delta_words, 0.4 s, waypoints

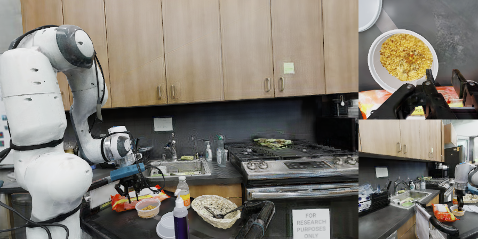R -239 380 836, 13 99 3, -96 14 -24, 32. Camera 459, 0 3 100, 100 7 0

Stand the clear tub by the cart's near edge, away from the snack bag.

R right 8 down 38 away 4 tipaway 0 open 1
